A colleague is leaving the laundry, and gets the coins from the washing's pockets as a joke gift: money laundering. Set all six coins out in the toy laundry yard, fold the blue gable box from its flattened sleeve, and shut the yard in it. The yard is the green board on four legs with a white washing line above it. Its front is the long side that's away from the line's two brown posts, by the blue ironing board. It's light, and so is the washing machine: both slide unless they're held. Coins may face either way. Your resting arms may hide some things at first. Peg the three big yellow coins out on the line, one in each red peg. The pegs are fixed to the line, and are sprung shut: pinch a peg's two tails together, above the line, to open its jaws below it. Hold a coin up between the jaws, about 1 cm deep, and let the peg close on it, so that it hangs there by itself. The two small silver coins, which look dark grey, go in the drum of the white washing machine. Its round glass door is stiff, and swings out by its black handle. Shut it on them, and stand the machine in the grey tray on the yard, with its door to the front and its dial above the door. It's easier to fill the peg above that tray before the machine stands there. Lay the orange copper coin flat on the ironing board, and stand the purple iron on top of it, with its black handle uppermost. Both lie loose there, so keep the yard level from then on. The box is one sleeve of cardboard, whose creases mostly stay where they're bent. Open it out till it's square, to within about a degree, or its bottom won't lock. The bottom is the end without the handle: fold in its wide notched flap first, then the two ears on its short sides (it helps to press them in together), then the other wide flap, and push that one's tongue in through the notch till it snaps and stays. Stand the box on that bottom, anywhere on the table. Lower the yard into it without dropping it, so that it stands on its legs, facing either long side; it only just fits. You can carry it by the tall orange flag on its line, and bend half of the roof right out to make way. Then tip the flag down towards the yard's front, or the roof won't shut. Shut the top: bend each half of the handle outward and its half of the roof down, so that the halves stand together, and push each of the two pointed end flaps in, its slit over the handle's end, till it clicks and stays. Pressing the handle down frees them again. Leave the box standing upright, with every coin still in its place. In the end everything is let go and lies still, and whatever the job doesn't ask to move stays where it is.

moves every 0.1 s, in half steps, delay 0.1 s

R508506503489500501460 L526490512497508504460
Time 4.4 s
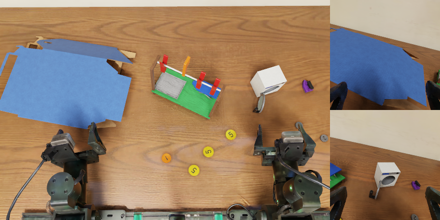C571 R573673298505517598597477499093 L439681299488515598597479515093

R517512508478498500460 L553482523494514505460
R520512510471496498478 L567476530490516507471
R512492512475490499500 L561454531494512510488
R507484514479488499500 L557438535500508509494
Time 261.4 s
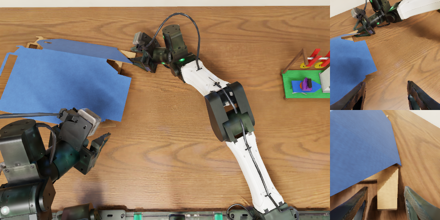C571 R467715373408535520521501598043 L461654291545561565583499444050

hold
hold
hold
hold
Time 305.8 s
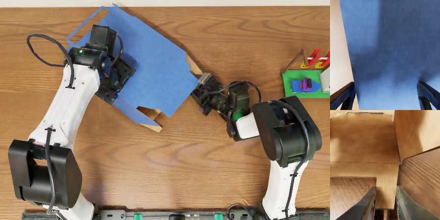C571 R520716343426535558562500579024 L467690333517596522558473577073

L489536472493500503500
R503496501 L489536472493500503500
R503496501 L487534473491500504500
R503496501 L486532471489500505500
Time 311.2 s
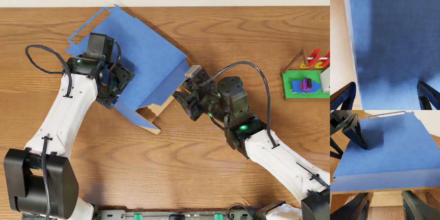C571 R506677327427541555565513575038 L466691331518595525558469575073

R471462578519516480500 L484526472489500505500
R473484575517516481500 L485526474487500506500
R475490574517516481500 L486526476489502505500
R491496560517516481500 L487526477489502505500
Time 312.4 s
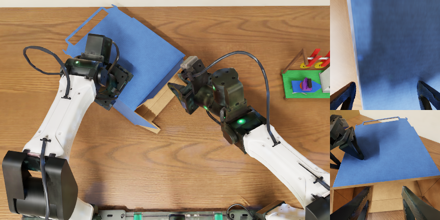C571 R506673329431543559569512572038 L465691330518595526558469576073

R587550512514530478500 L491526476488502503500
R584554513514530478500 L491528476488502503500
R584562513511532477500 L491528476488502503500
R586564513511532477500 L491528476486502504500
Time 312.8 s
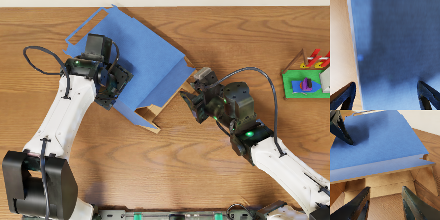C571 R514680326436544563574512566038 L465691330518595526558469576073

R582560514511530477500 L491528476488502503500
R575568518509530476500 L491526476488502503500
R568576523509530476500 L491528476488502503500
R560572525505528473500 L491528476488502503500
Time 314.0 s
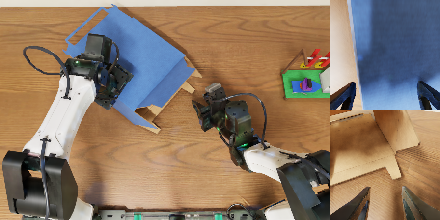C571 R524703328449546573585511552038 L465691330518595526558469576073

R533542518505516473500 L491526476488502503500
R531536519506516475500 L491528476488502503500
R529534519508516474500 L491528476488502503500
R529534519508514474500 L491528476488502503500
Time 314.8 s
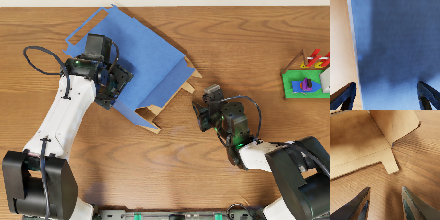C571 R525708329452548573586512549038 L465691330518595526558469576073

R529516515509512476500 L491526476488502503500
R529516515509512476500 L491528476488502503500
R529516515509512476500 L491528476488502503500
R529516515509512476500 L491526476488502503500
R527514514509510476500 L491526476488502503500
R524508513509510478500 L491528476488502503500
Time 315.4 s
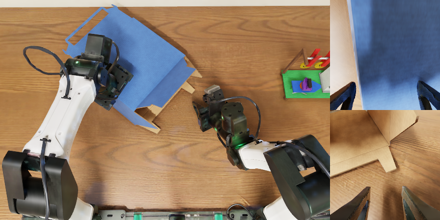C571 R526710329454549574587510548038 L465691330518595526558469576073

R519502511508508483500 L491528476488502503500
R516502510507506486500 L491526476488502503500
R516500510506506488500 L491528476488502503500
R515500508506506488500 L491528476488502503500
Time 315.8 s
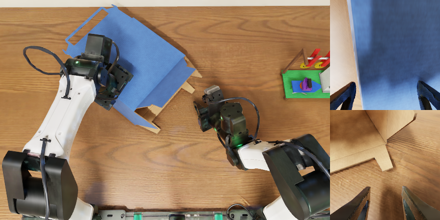C571 R527710329457550575588506547038 L465691330518595526558469576073

R516500510506506488500 L491526476488502503500
R515500508506506488500 L491526476488502503500
R515500508506506488500 L491528476488502503500
R515502508506506488500 L491528476488502503500
R515500508506506488500 L491528476488502503500
R515502508506506488500 L491528476488502503500
R513502509506506488500 L491528476488502503500
R513502509505506491500 L491526476488502503500
R513500509505506491500 L491528476488502503500
R513500509505506491500 L491528476488502503500
R513500509505506491500 L491528476488502503500
R509512518505506491470 L487528473488502503500
R505520524505508491470 L486526471488502503500
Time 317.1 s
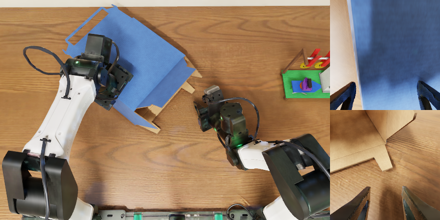C571 R527711330457550575588505547030 L465691330518595526558469576073

R503520525504508489486 L486528471488502503500
R501508530506508490500 L485528469488502503500
R499498536510508493500 L485528469488502503500
R501500535510508493500 L485528469488502503500
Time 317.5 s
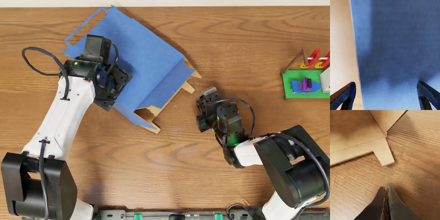C571 R526715330458552574588505547005 L465691330517595526558469576073

R503502530507508492500 L487528473488502503500
R503500530507508492500 L487528473488502503500
R501498530508508494500 L486528471488502503500
R501500530508508494500 L485528469488502503500
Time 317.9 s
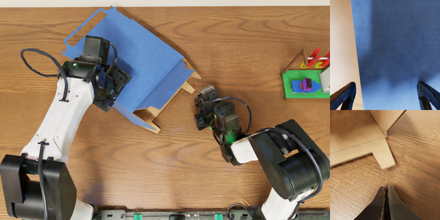C571 R525717332458552575588504546005 L464691329517595526558469576073

R504500527508508494500 L486528471488502503500
R507496523508508494500 L489528472488502503500
R508496521506508493500 L490528474488502503500
R509496520506508493500 L491528476488502503500
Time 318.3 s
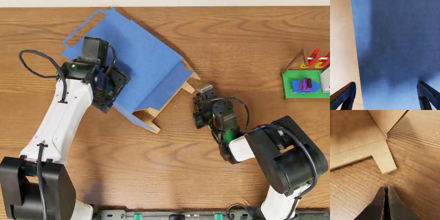C571 R524718334458551575588504547005 L463691328517595526558469576073

R509496520506508493500 L491528476488502503500
R510496517506508493500 L491528476488502503500
R510496517506508493500 L491528476488502503500
R510496517506508493500 L491528476488502503500
R510496517506508493500 L491528476488502503500
R510496517506508493500 L491528476488502503500
R508496516504506494500 L491528476488502503500
R505496511505504496500 L491528476488502503500
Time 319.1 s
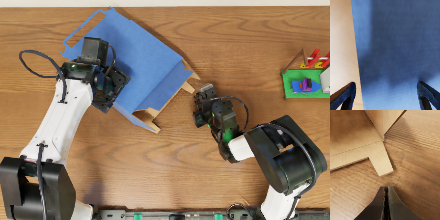C571 R524717335461550577590502544005 L463691328517595526558469576073

R503498505 L491528476488502503500
L491528476488502503500
L491528476488502503500
L491528476488502503500
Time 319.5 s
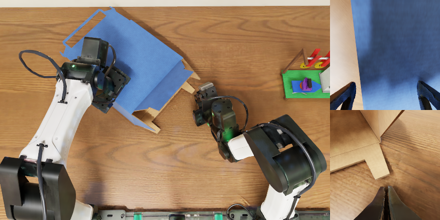C571 R525717336462550578590502543005 L463691328517595526558469576073

L491528476488502503500
R494500505 L491528476488502503500
R487500510 L491528476488502503500
R481498516 L491528476488502503500
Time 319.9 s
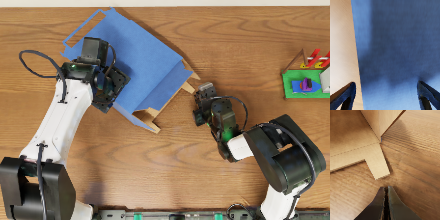C571 R524717336462550578590501543005 L463691328517595526558469576073

R482500518 L491528476488502503500
R483492515498504501500 L491528476488502503500
R482480513501504502500 L491528476488502503500
R483466515502512510500 L491528476488502503500
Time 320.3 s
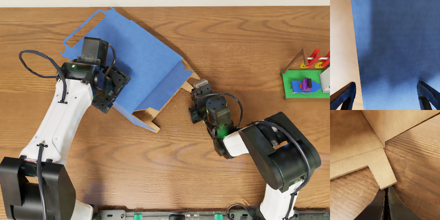C571 R521718338463550578590499544005 L463691328517595526558469576073

R484454517503518521500 L491528476488502503500
R483448521502526532500 L491528476488502503500
R482442524503530539500 L491528476488502503500
R479440525504532545500 L491528476488502503500
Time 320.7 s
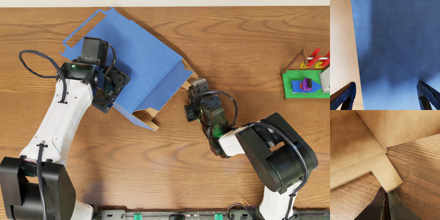C571 R519716340466549580593505537005 L463691328517595526558469576073

R480442527503532549500 L491528476488502503500
R478444528503530554500 L491528476488502503500
R480454527501528553500 L491528476488502503500
R481464529499528554500 L491528476488502503500
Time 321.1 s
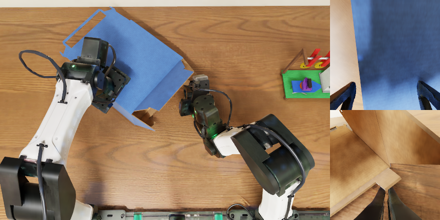C571 R515710342468541585594523524005 L463691328517595526558469576073

R481472529499526554500 L491528476488502503500
R476480529496524553500 L491528476488502503500
R474482530495522551500 L491528476488502503500
R475486527496516544500 L491528476488502503500
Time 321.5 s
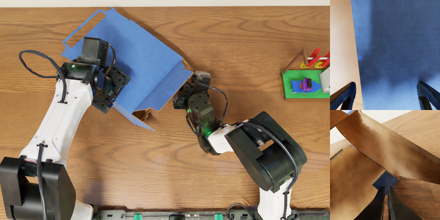C571 R511708346470535589589544513005 L463691328517595526558469576073

R476488525500512538500 L491528476488502503500
R478490524499508527500 L491528476488502503500
R475494523500506518500 L491528476488502503500
R482492518500504513500 L491528476488502503500
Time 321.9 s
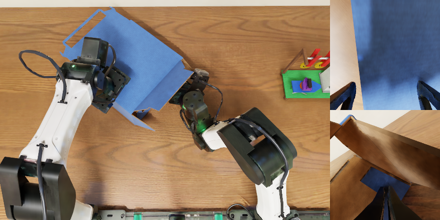C571 R508707350470530591581558508005 L463691328517595526558469576073

R489494510500502509500 L491528476488502503500
R494496505499500507500 L491528476488502503500
R493496503 L491528476488502503500
R493496503 L491528476488502503500
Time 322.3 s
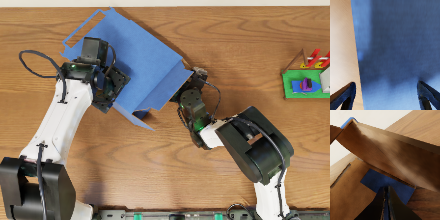C571 R507707351470529591580559507005 L463691328517595526558469576073

R493496503 L491528476488502503500
R505492478500494504500 L491528476488502503500
R517488452502490504500 L491528476488502503500
R530488428500484500500 L491528476488502503500
R535482419502480499500 L491528476488502503500
R544470430506472499500 L491528476488502503500
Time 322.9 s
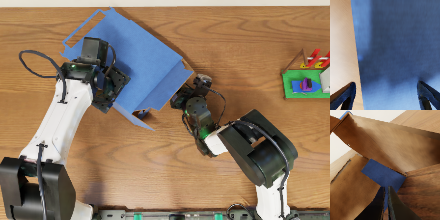C571 R510707344468529590580560510005 L463691328517595526558469576073

R558474439507466497500 L491528476488502503500
R548484457505470496500 L491528476488502503500
R550484465506464495500 L491528476488502503500
R554482465507456497500 L491528476488502503500
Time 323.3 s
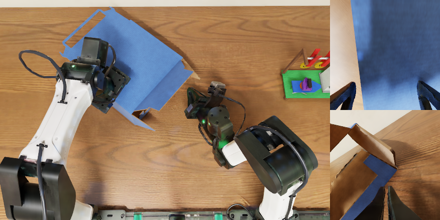C571 R519705337457527586578559520005 L463691328517595526558469576073

R549482468507462497500 L491528476488502503500
R539480484508454498500 L491528476488502503500
R538478502509446500500 L491528476488502503500
R541476527509444500500 L491528476488502503500
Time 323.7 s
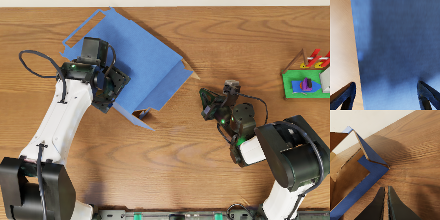C571 R530704337446526580575559532005 L463691328517595526558469576073

R529472542512440501500 L491528476488502503500
R506480522512448501500 L491528476488502503500
R484488517509456500500 L492528477488502503500
R468494522504464500500 L491528476488502503500
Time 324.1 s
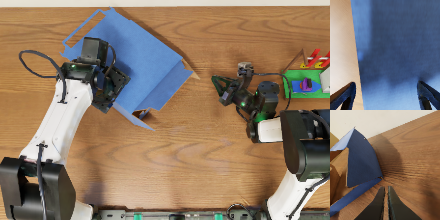C571 R537701346431523568566558548005 L463691328517595526558469576073

R477496517504474500500 L491528476488502503500
R474496515504482500500 L491528476488502503500
R469502510500486500500 L491528476488502503500
R468504513498490501500 L491528476488502503500
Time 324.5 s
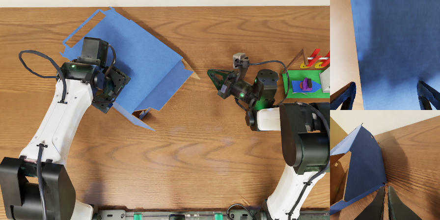C571 R533700351424522561561557556005 L463691328517595526558469576073

R475502503498492501500 L491528476488502503500
R481504502498494501500 L491528476488502503500
R483506506 L491528476488502503500
R484506508 L491528476488502503500
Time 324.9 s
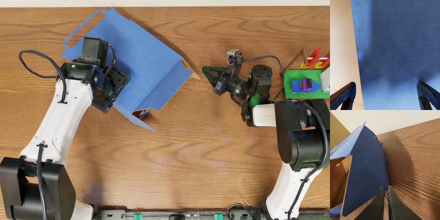C571 R529700353422521559559556558005 L463691328517595526558469576073

R484506508 L491528476488502503500
R486506509 L491528476488502503500
R486508509 L491528476488502503500
R490508507494498501500 L492528477488502503500
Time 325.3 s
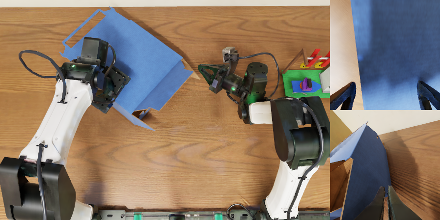C571 R526699355421520557558555560005 L463691328517595526558469576073

R495508504494500501500 L491528476488502503500
R498506501 L491528476488502503500
R500506500 L492528477488502503500
R499506498 L492528477488502503500
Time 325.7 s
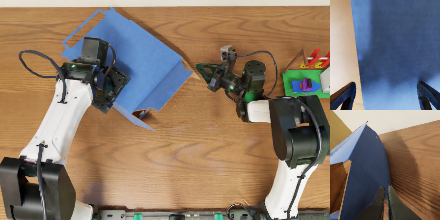C571 R525700356421521557558556560005 L463691328517595526558469576073

R502506499 L491528476488502503500
R502506499 L492528477488502503500
R502506499 L492528477488502503500
R502506499 L492528477488502503500
R502506499 L492528477488502503500
R501506497 L491528476488502503500
L492528477488502503500
L492528477488502503500
L492528477488502503500
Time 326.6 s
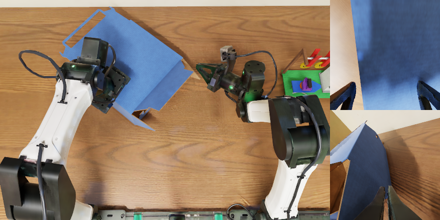C571 R525700356421521557557557559005 L463691328517595526558469576073

R489502481 L492528477488502503500
R477504465500498500500 L492528477488502503500
R465504450 L492528477488502503500
R462500443 L492528477488502503500
R456490454 L492528477488502503500
R452480465 L492528477488502503500
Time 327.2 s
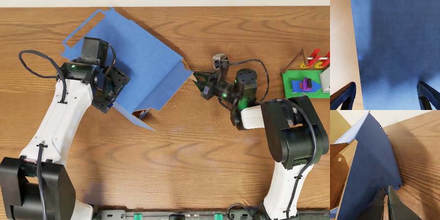C571 R519704349420523555557558558005 L463691328517595526558469576073

R446474479 L492528477488502503500
R447474490 L492528477488502503500
R453474503 L491528476488502503500
R457472512505502502500 L492528477488502503500
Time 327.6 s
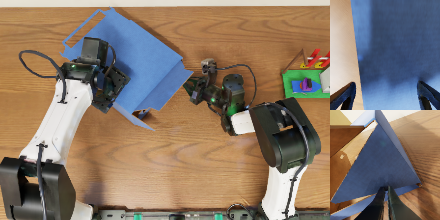C571 R510704346421524556558558558005 L463691328517595526558469576073

R468472513506500504500 L492528477488502503500
R482476509505500502500 L492528477488502503500
R494484505 L492528477488502503500
R495484503 L492528477488502503500
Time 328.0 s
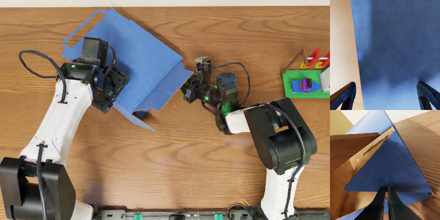C571 R506703347421523556558557558005 L463691328517595526558469576073

R509486478508498498500 L492528477488502503500
R525484450513500494500 L492528477488502503500
R525486450512500492500 L492528477488502503500
R529478444519500489500 L492528477488502503500
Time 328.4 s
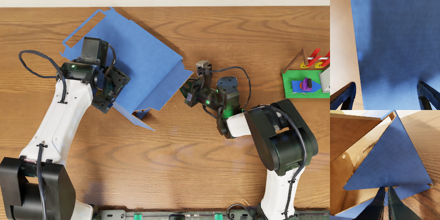C571 R508704343421525556558557558005 L463691328517595526558469576073

R533470438526500485500 L492528477488502503500
R531476443523500487500 L492528477488502503500
R519476438529498482500 L492528477488502503500
R510478427536496474500 L492528477488502503500
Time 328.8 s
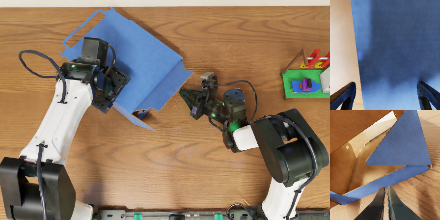C571 R512703333422525557562549562005 L463691328517595526558469576073

R505480440532496478500 L492528477488502503500
R496478444536496474500 L492528477488502503500
R492480442539496470500 L491528476488502503500
R487480426545494465500 L492528477488502503500
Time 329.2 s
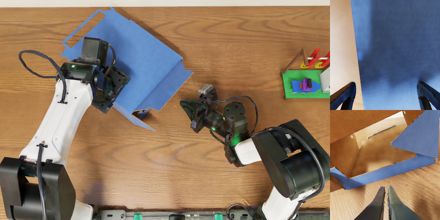C571 R511703323423527558564535569005 L463691328517595526558469576073

R489478426550494465500 L492528477488502503500
R490484427549498463500 L492528477488502503500
R489486430549498463500 L492528477488502503500
R484486434549500463500 L492528477488502503500
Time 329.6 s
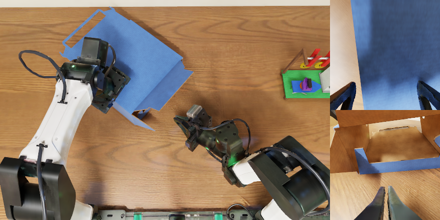C571 R506701310423528558562510578005 L463691328517595526558469576073

R484486439549502463500 L492528477488502503500
R479488441549504463500 L492528477488502503500
R476488445550506465500 L492528477488502503500
R493490470537510476500 L492528477488502503500
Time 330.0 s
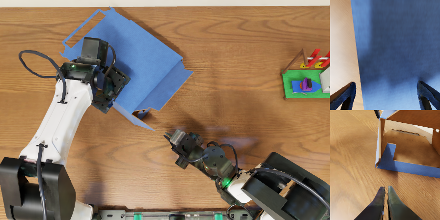C571 R498701297424529559556482581005 L463691328517595526558469576073

R492494475537512476500 L492528477488502503500
R483502468537510471500 L492528477488502503500
R486504471530508475500 L492528477488502503500
R477494502529508482500 L492528477488502503500
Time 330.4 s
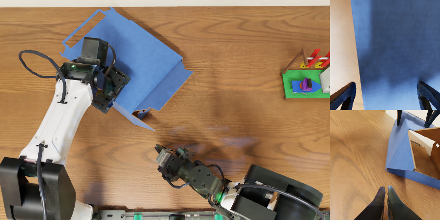C571 R492701288427527563551462577005 L463691328517595526558469576073

R462490522528508484500 L492528477488502503500
R467490518521504488500 L492528477488502503500
R471490523515504490500 L492528477488502503500
R478496528512502492500 L492528477488502503500
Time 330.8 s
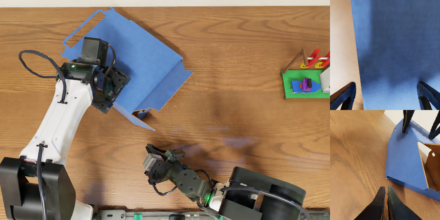C571 R485701290430525567550450571005 L463691328517595526558469576073

R474494530508502494500 L492528477488502503500
R485496520506500495500 L492528477488502503500
R490494520505500497500 L492528477488502503500
R491496522505500497500 L492528477488502503500
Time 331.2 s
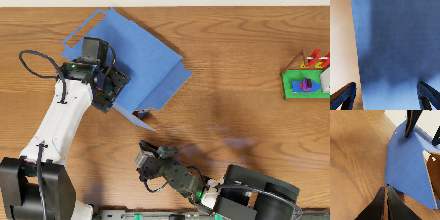C571 R481701293431525568549447569005 L463691328517595526558469576073

R490496520 L492528477488502503500
R489496519 L492528477488502503500
R491498518 L492528477488502503500
R491498518505498496500 L492528477488502503500
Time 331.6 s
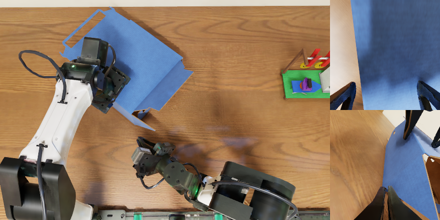C571 R479701295432524569549446568005 L463691328517595526558469576073

R490498516 L492528477488502503500
R493496512 L492528477488502503500
R497496508 L492528477488502503500
R501498506 L492528477488502503500
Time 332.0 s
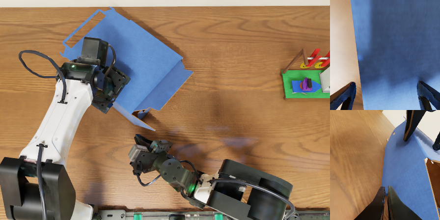C571 R477701297432524569549445568005 L463691328517595526558469576073

R501498506 L492528477488502503500
R501498506 L492528477488502503500
R501498506 L492528477488502503500
R503498505 L492528477488502503500
R503498505 L492528477488502503500
R503498505 L492528477488502503500
R503498505 L492528477488502503500
R503498505 L492528477488502503500
R502498504 L492528477488502503500
L492528477488502503500
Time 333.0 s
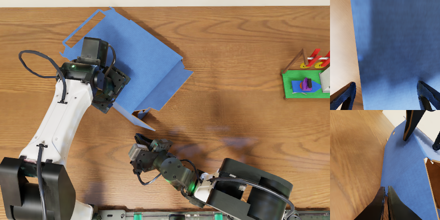C571 R477701298432525569548444568005 L463691328517595526558469576073

L492528477488502503500
L492528477488502503500
L492528477488502503500
L492528477488502503500
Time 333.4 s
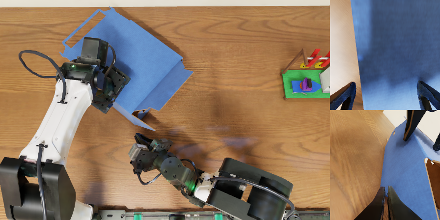C571 R477701298432525569547444568005 L463691328517595526558469576073

L492528477488502503500
R514496516501502502500 L492528477488502503500
R530496530501504502500 L492528477488502503500
R540496543 L492528477488502503500
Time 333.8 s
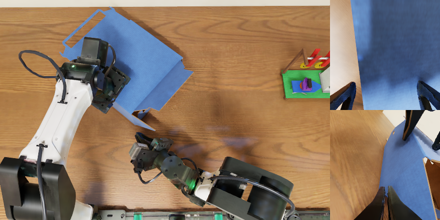C571 R478701300432524569548444567005 L463691328517595526558469576073

R543500539 L492528477488502503500
R532502540 L492528477488502503500
R523500544 L492528477488502503500
R505498548 L492528477488502503500
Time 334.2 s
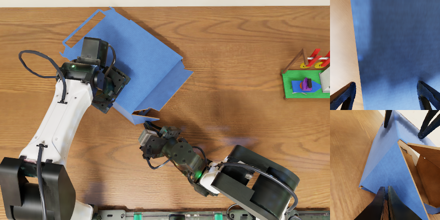C571 R485701308434524571550444566005 L463691328517595526558469576073

R489496552 L492528477488502503500
R475498545 L492528477488502503500
R471500536 L492528477488502503500
R479500521 L492528477488502503500
